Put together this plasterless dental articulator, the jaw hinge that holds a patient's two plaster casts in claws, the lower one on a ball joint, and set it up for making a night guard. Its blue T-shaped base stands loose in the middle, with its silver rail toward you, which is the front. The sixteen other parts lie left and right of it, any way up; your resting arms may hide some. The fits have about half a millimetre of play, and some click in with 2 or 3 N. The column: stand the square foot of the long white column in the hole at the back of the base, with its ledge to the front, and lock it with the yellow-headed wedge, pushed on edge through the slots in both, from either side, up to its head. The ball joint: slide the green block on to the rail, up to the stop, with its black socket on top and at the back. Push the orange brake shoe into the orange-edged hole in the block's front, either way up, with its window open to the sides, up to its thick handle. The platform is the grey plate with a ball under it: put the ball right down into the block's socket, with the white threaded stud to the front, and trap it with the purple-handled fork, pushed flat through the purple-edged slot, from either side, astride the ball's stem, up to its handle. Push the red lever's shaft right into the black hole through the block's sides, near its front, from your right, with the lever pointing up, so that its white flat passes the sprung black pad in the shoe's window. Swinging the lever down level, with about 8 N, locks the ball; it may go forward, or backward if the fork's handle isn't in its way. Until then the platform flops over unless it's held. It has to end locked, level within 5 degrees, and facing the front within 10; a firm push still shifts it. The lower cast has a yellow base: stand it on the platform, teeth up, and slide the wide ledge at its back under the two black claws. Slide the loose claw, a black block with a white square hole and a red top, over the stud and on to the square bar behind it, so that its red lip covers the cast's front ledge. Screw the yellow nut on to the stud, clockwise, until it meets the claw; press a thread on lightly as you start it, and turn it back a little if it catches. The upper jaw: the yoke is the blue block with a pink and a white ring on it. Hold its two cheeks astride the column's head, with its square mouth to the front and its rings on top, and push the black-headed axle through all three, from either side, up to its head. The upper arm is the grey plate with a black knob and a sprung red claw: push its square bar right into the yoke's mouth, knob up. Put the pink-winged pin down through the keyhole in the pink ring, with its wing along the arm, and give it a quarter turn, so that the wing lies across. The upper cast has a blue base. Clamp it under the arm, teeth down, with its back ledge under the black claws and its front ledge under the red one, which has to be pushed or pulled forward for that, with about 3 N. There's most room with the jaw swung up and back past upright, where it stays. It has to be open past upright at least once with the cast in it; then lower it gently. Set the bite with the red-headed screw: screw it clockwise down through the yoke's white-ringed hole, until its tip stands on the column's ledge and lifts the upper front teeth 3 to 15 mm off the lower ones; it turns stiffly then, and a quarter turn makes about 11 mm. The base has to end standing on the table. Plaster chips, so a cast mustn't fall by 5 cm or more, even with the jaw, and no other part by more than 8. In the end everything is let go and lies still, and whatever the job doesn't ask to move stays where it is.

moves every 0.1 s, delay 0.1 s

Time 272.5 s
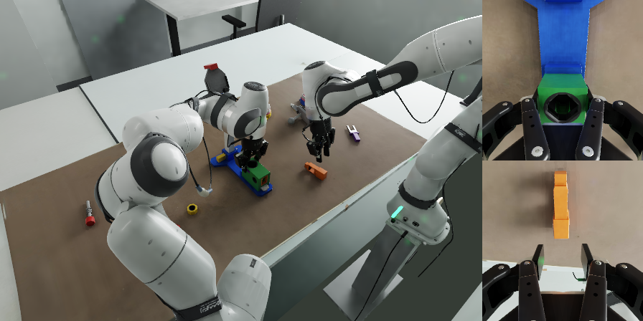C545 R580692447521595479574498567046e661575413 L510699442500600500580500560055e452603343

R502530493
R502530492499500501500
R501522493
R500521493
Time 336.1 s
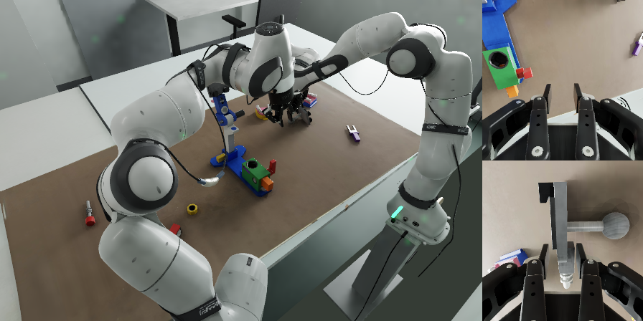C545 R571701543534593516415537463034e628591456 L539648446525595520586469541033e452599337

R500498500500499499466
R500499499500500500466
R500499499500500500481
R501499499499500500489
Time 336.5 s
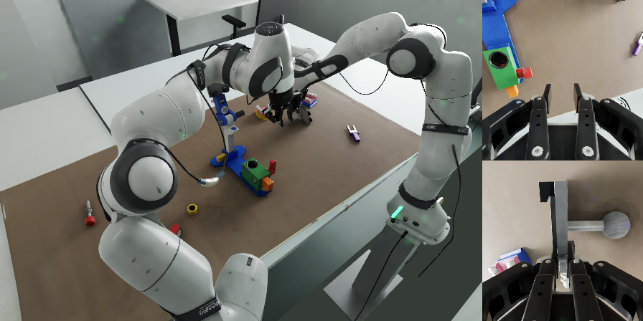C545 R571701543534593516415538463011e628591456 L539648446525595520586469541033e452599337

R501499499499500500489
R501499499499500500489
hold
hold
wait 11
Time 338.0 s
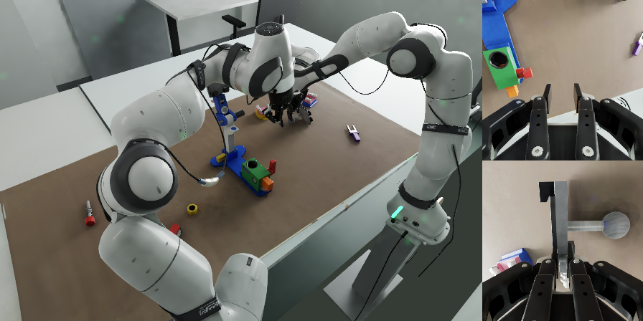C545 R571700543534593516415538463011e629590455 L539648446525595520586469541033e452599337

hold
hold
hold
R499496500 L497487492499496499500
R499492500 L495475484498492498500
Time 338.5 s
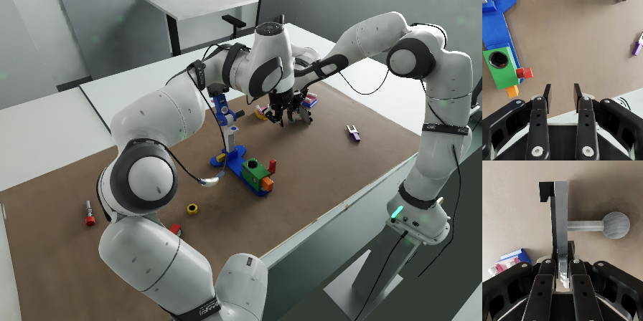C545 R571700543534593515415537462011e629590455 L539648446525595520586469541033e452599337

R499491500 L494471482498492497500
R500480500 L494469474498490496509
R500471499 L496471466497487494509
R499465496500504502490 L501485467496486493509
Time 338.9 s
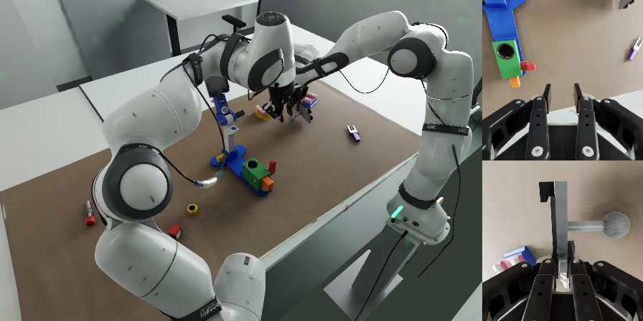C545 R571697543534593515415537462011e629590455 L537639441524594523581468549038e451598333

R498463493500508505490 L504498471495487493500
R497469490500514508490 L505506481496492494500
R498476489500519511490 L506508489496496494500
R499481488500523511490 L507504494497499494500
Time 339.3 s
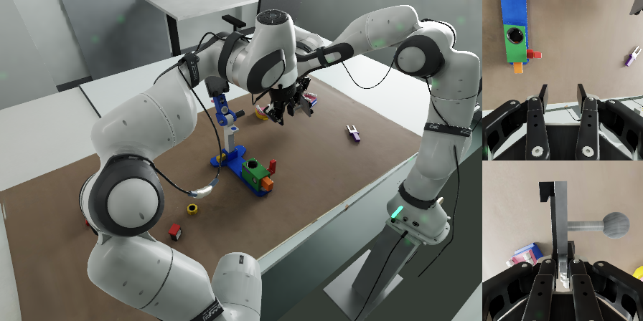C545 R570686541530595511411532468011e632587452 L536636434522594524573467560042e449596326

R499484486499525511490 L507501496498500494500
R499485483499526511490 L507500497498501495500
R499485481498527511490 L506500497498501495500
R500485478497527510490 L504501497499501496500
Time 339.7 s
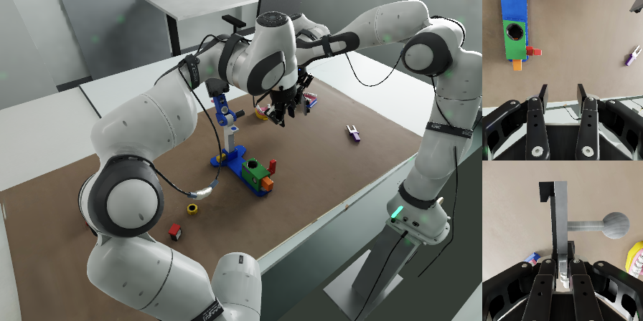C545 R568680538519598503403520489011e636585450 L537637434524594523572467561042e448596326

R501485476497528509490 L502501499499501497500
R501485474496528509490
R500485472495528508490
R500485470494528508490
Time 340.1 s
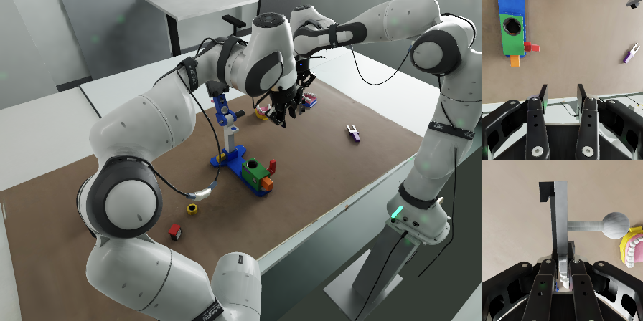C545 R566674531508600495401509513011e640582447 L538637433527594522571465562042e448597326

R501485470494528507490
R501485469493528506490
R501485468492529506490
R500485467491529505490
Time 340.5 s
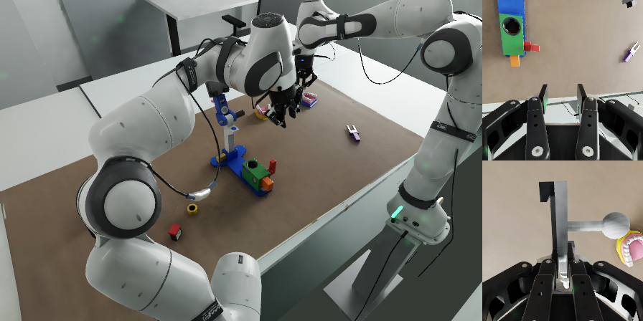C545 R564668523498599486407503537011e644580442 L538637433527594522571465561042e448597326

R500486467491529505490
R501488469491527504490
R501490472491524503490
R503492476492521502490
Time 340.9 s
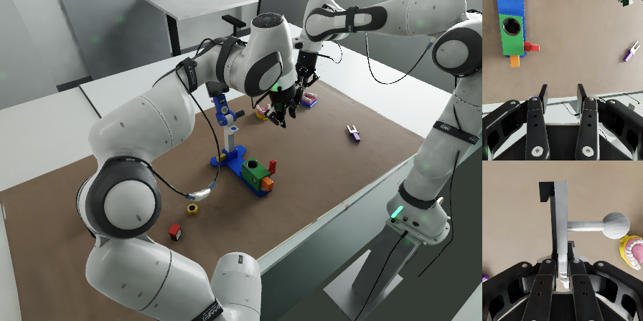C545 R562663513487597479419502558011e648578438 L538637433527594522571465561042e448597326

R504497484494516501490
R504499487495514500490
R503500488495513500490
R502500489495512500490
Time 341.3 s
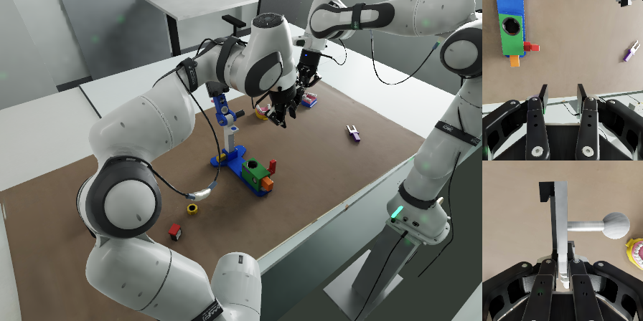C545 R562660508482595475426504568011e651577435 L538637433527594522571465561042e448597326

R502499489496512500490
R503499490496512500490
R503498490496512500490
R503498489496511500490
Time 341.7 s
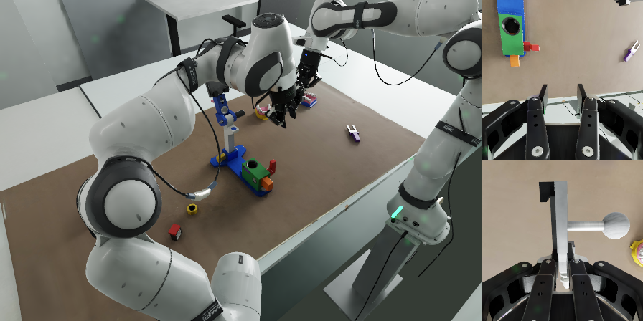C545 R561659505480594473431506572011e652576434 L538637433527594522571465561042e448597326

R503500492497509500490
R504501494498508500490
R504503497498507499490
R504503498499506499490
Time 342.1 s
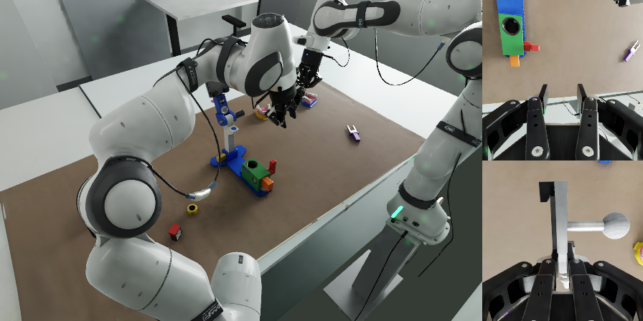C545 R561658503477593471434507575011e653576433 L538637433527594522571465561042e448597326

R503503499499506499490
R503503499499506499490
R503503499499505500490
R502502500
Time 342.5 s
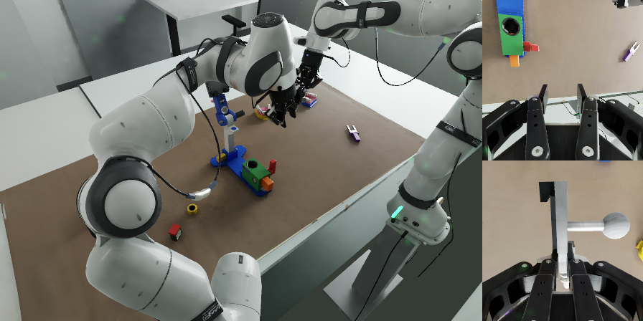C545 R562658503478593471436509577011e654576432 L538637433527594522571465561042e448597326

hold
hold
hold
R498500500
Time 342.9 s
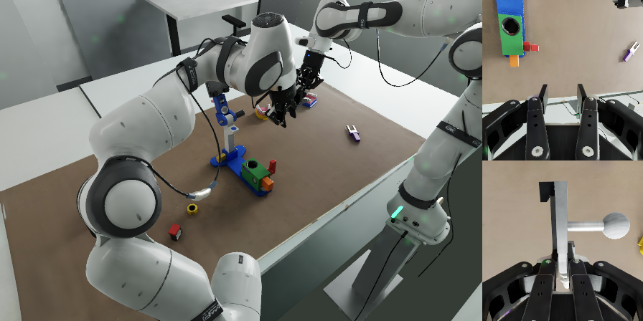C545 R562659503476593471438509578011e655576432 L538637433527594522571465561042e448597326

R498500500
hold
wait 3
R496495490496506500490
R494491479492513501490
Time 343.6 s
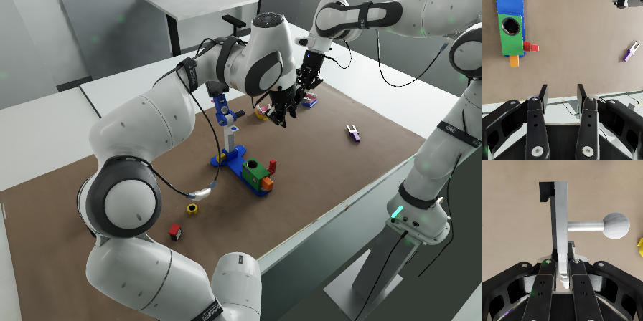C545 R562659502476593471439509579011e655576431 L538637433527594522571465561042e448597326

R493487470488518502490
R495484464486520502490
R497483461485520501490
R498484460484520501490
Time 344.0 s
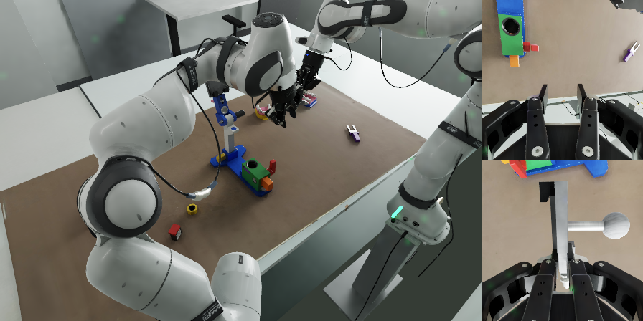C545 R558655495468588466454517587011e657575429 L538637433527594522571465561042e448597326

R497485460483520500490
R497486460482520500490
R496487460482519499490
R495488461482518499490
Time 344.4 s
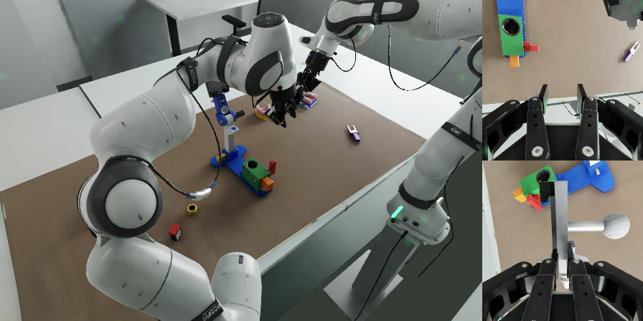C545 R555651484458581459473532591011e662575424 L538637433527594522571465561042e448597326

R495488461481518499490
R494489462481518499490
R494489464480517498490
R494490465480517498490
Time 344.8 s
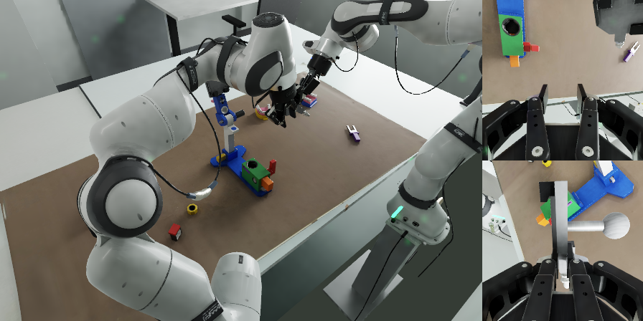C545 R552647473449572452491551586011e665575419 L538637433527594522571465561042e448597326

R493491466480516498490
R492492467480516498490
R491493469479515497490
R491493470479515497490
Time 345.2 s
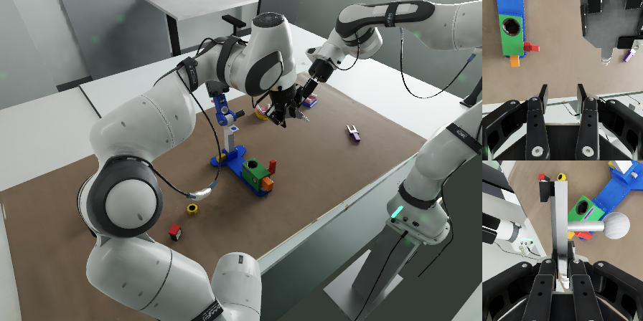C545 R549645463442561446505569572011e669575416 L538637433527594522571465561042e448597326

R490494472479514497490
R490495473479514497490
R490495474478513496490
R490496475478512496490
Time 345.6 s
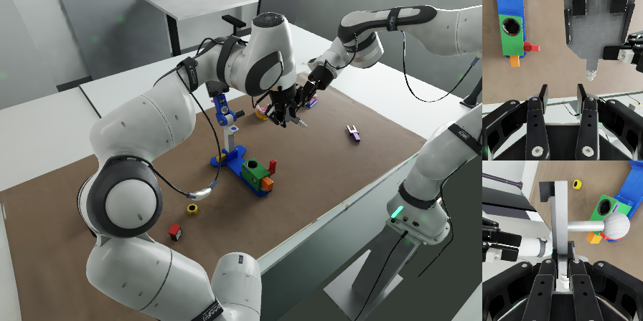C545 R546643456436551443516582555011e670575414 L538637433527594522571465561042e448597326

R494496483485508497490
R494497485485507498490
R493496487485507498490
R493496487486506498490
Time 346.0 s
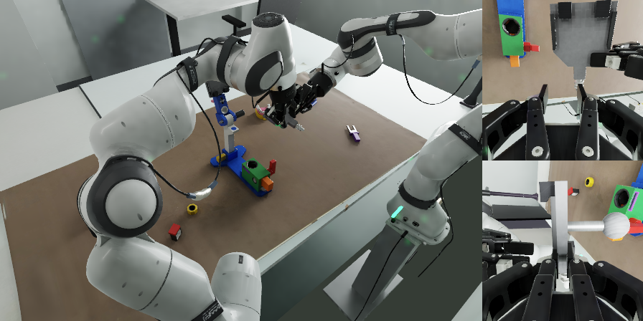C545 R543643450431540440524591534011e671576414 L538637433527594522571465561042e448597326

R493498488491504498490
R493498489495502499490
R492498490
R492498490
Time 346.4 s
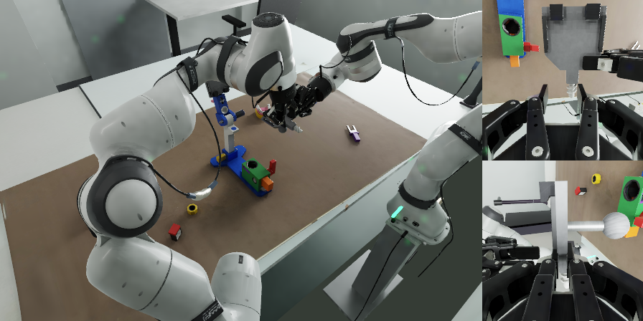C545 R541644447429536439527593523011e671576414 L538637433527594522571465561042e448597326

R491498491
R493498493
R495497495
R496497497
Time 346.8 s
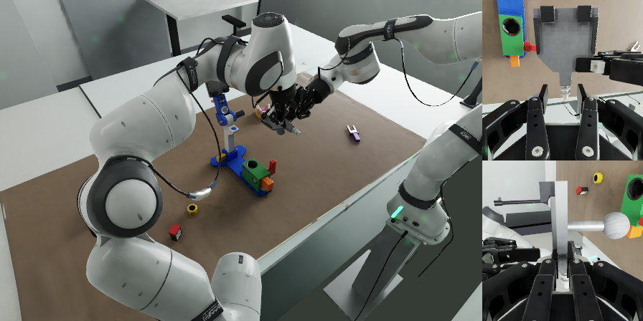C545 R540644444429535439527594523011e671576413 L538637433527594522571465561042e448597326

R497497498
R497497499
R497497499
R497497499
R498498499
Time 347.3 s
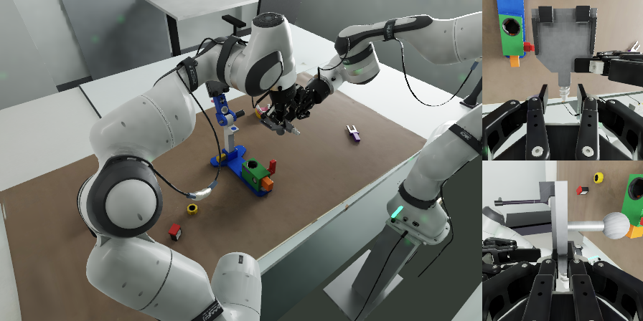C545 R539644444429535439527594522011e671576413 L538637433527594522571465561042e448597326

R498498500
R499498501
R499498502
R500498502
R500499502
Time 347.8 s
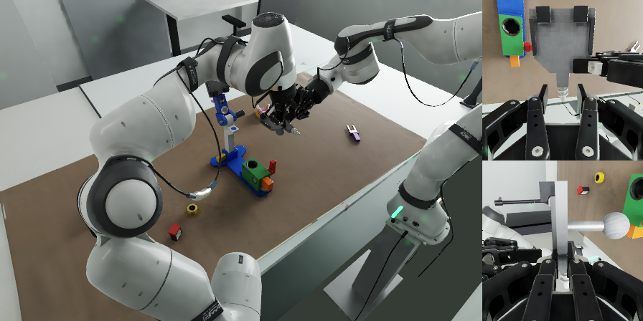C545 R539643444429535439527594523011e671576413 L538637433527594522571465561042e448597326

hold
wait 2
L502507502
L504515504501499500500
L504515504
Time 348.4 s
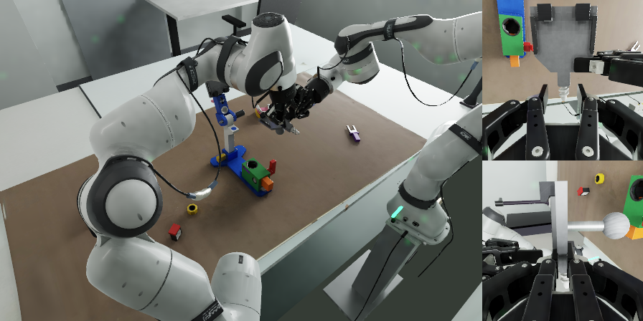C545 R539643444428535440527594523011e671576413 L538637433527594522571465561042e448597326

L507519505
L508519506
L509519507
L509516507
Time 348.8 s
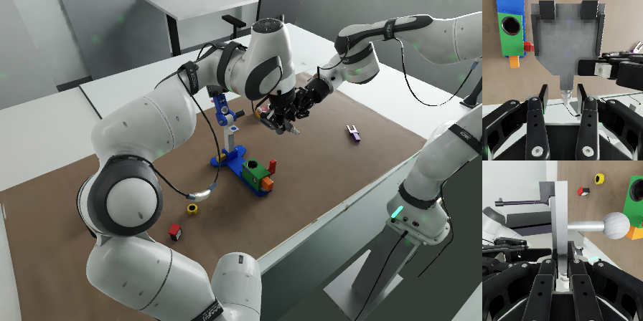C545 R539643444428535440527594523011e671576413 L538641433527594521571466561042e448597326

L508514507503500501500
L507513507503499501500
L506512506503499501500
L506513507503499502500
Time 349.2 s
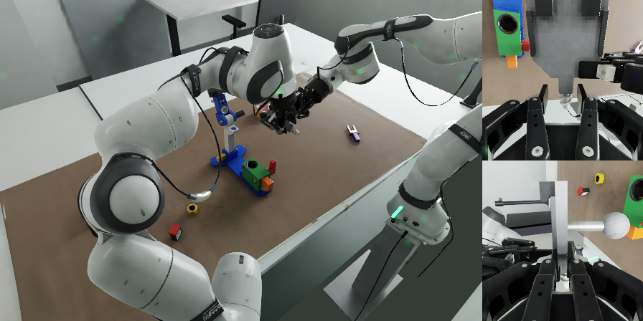C545 R539643444428535440527594523011e671576413 L539644434528594520571466561042e448597327

L506514507503500502500
L506513507503500502500
L505510507504500501500
L504508507504500501500
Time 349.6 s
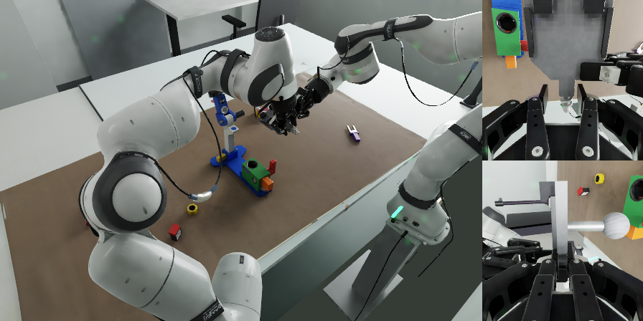C545 R539643444428535440527594523011e671576413 L540646434528594520571466562042e449597328

L503506506504499501500
L502506506504499502500
L502506506504499502500
L503506504
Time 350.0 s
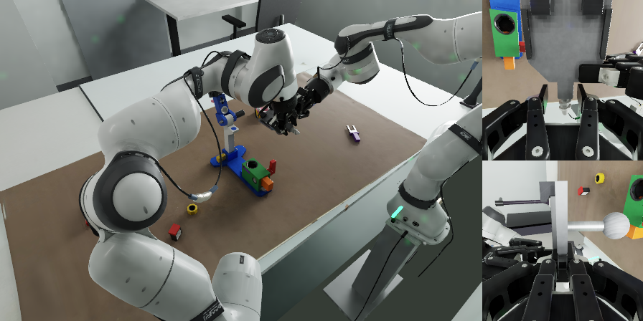C545 R539643444429535439527594523011e671576413 L540647435527594522571465561042e449597328

L502504502
L501502501
hold
hold
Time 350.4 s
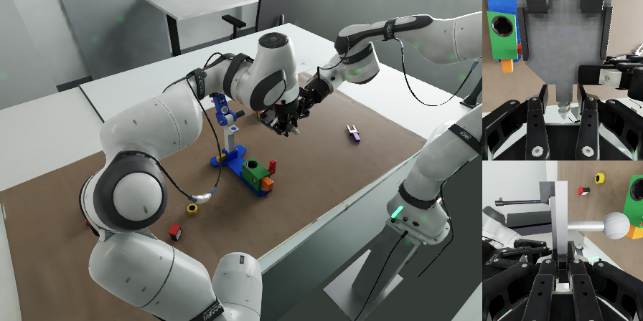C545 R539643444429535439527594523011e671576413 L541648436526594524571465561042e449597328

L500499501500500500460
L500499501500500500460
L500499501500500500460
L500499501499500500475
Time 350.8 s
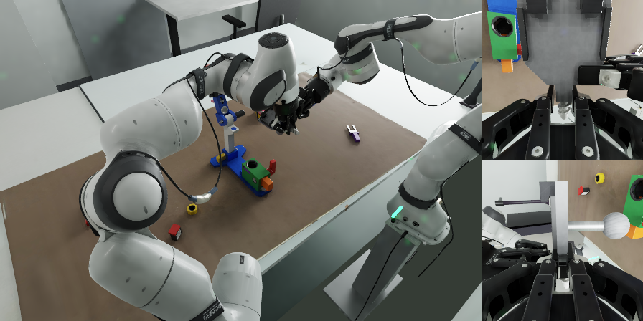C545 R539643444429535439527594523011e671576413 L541648436526593524571464561023e449597328

L499500500499500500479
L499500500499500500479
L499499500499500500479
hold
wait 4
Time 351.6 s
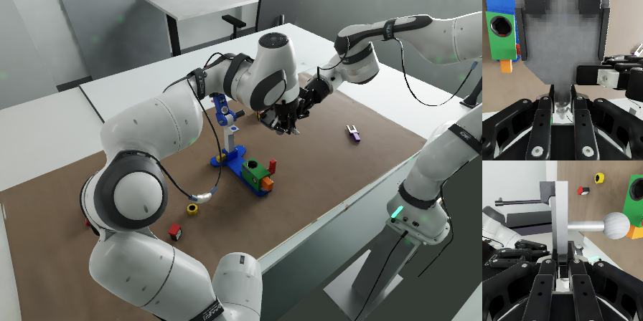C545 R539643444429535439527594522011e671576413 L541648436526593524571464561021e449597328

hold
hold
hold
hold
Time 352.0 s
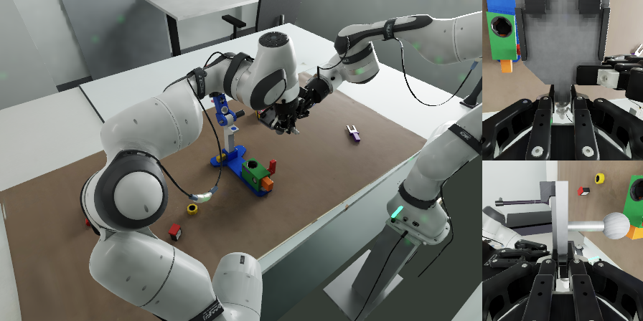C545 R539643444429535439527594523011e671576413 L541648436526594524571465561021e449597328

R501501499500500500514
R501501499500500500512
R501501499500500500512
R501501499500500500505
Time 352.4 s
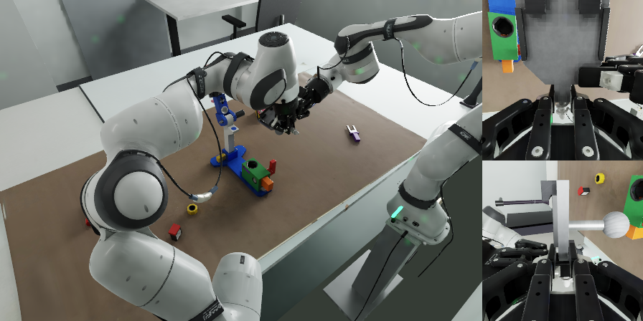C545 R539643444429535439527594523021e671576413 L541648436526594523571466561021e449597328

L503498500
L503498500
L503498500
L503498500
L503498500
L502498500
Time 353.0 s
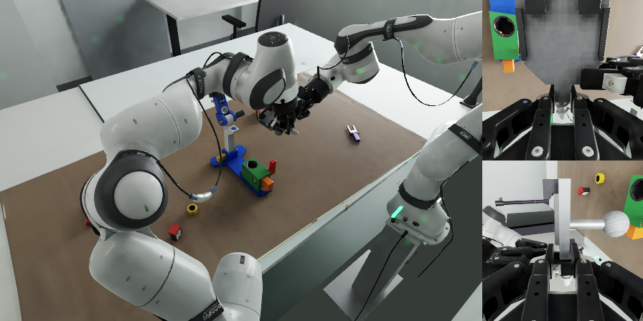C545 R539643444429535439527594523023e671576413 L541648436526594523571466562021e449597328

hold
R506498504
R511495509
R521489518
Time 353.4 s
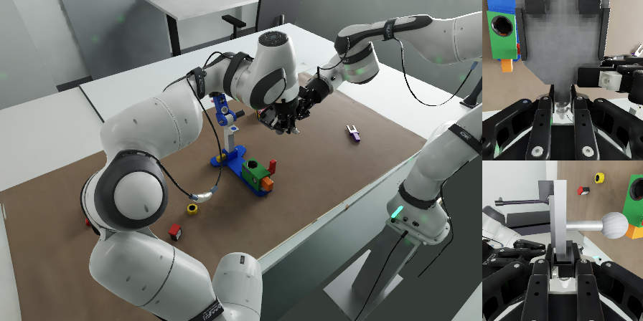C545 R539643444429535439527594522023e671576413 L541648436526594523571465561021e449597328

R529484526
R532475528497502498500 L486498494496502505490
R530469527495504495500 L473495489492504511490
R523473520492506492500 L462503487490504514490
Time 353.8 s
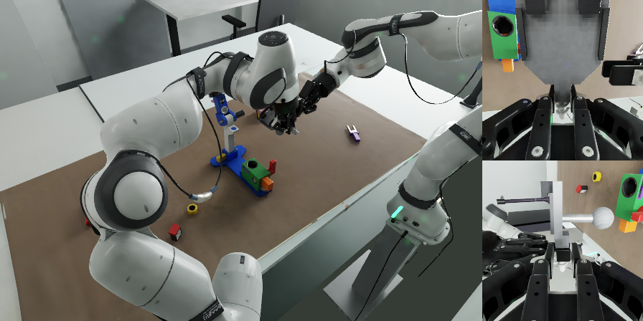C545 R546641450429535438527594522023e672576413 L541648436526594522571465561021e449597328

R517479514490507490500 L457511488490503514490
R513487510489507489500 L458519490491502513490
R510495508488507488500 L463530491491502512490
R509499509488508487500 L468538493491502511490
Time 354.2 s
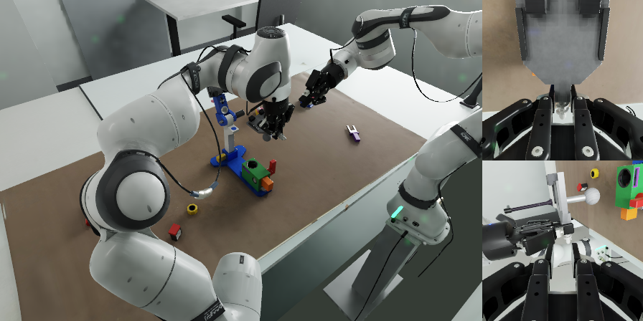C545 R552635455428535439537592509023e675576411 L529651431514598511578482560021e450596328

R509502508488508488500 L473542493492502511490
R508508508486509486500 L479546494493502510490
R509514507484510485500 L485547495494502510490
R507522505482510484500 L490541498496502508490
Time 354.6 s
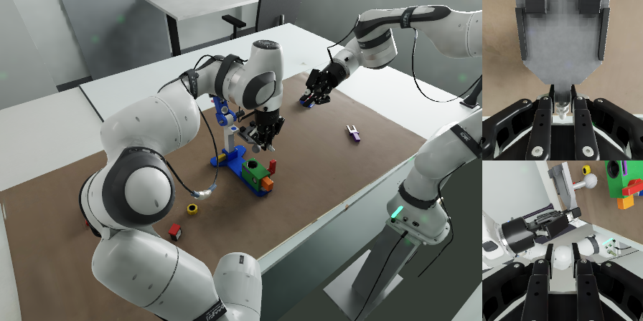C545 R554636457428536440549587494023e675576410 L522662429507600503580493560021e451595328

R505529504481511483500 L494535501499501506490
R501535502481511483508 L495523503501501505490
R497540502481512483508 L495514504502501504490
R492543502481513483507 L495508504502501504490
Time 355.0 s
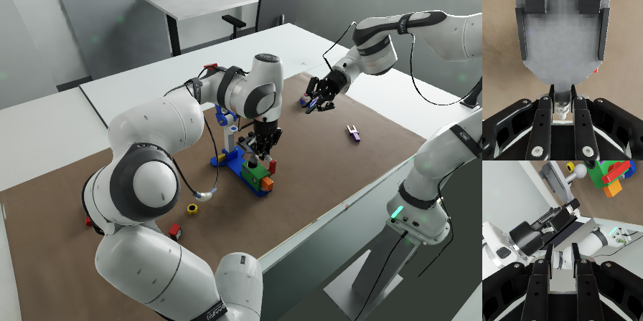C545 R556644456429536440561575473027e674576411 L521671428504600499580497560021e452595330

R488544500480513483500 L496506504502501504490
R483545498480514484500 L496505504502501504490
R481546497480514485500 L496505504502501504490
R483533500486511489500 L497505503501500503490
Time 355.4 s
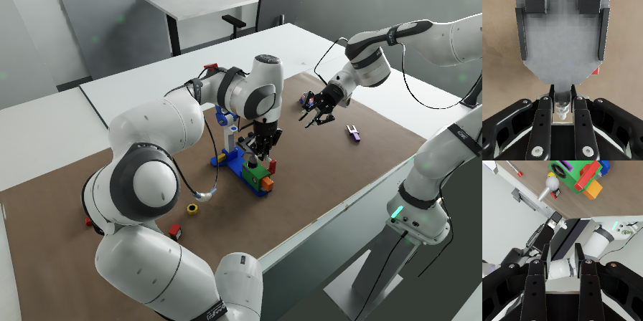C545 R556657455429538441569556454031e671575414 L520672429503600500581497559021e452596330

R482533498486511489500 L499504502
R480534497484512489500 L499503501
R482527497487510491500
R480532494486510490500
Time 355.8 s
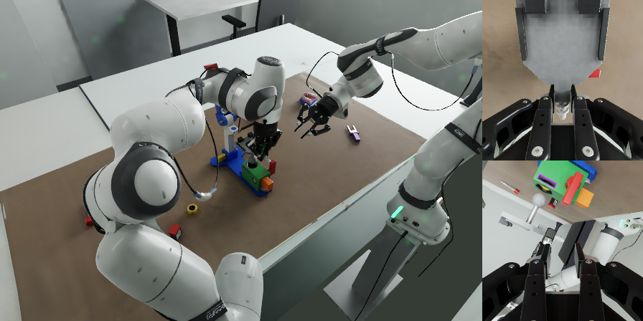C545 R553668453428538441570540440031e665575418 L520673429501600501581499558021e452596331

R478536493485511488500
R479530495488510490500
R477534492487510489500
R476534492486510489500
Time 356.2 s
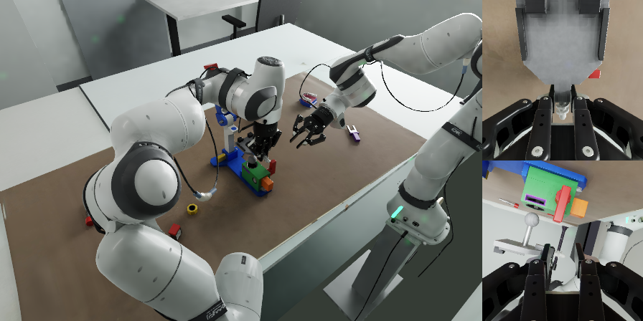C545 R549677450428538442568524431031e660575423 L520673429501600501581499559021e452596331

R478531494487510490500
R479529494489509491500
R479525496490508492500
R479521497492507493500
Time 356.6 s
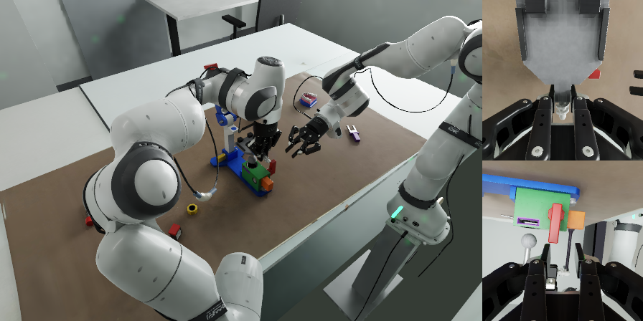C545 R545685447427538442565509424031e654575428 L520673429501600501581499559021e452596331

R479518499493506495500
R481514500494506496500
R482512501496505497500
R483511501498504498500
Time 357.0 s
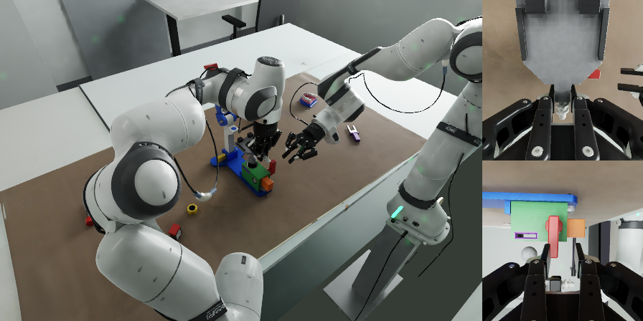C545 R543690445427537442563501422031e650576431 L520673429501600501581499559021e452596331

R483510501499504498500
R483510500499503499500
R483511500499503499500
R484509501
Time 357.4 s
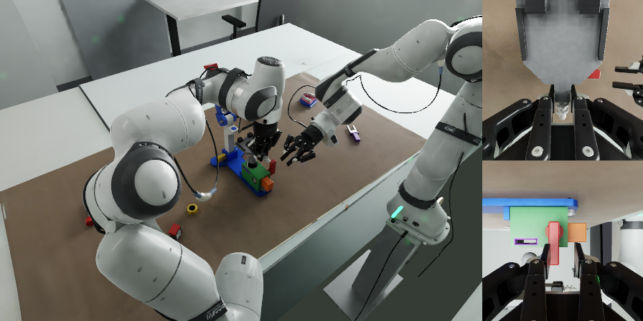C545 R541692444427537442562499421031e648577432 L520673429501600501581499559021e452596331

R486508503
R487506504
R488505504
R488504504501503500500
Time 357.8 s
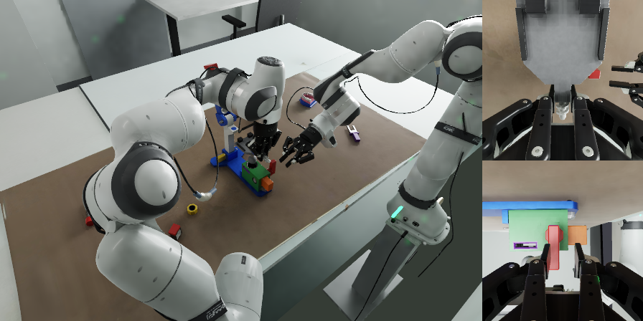C545 R541693443428537442562498421031e647577433 L520673429501600501581499559021e452596331

R488504504501503500500
R490503502
R494503501
R497502501
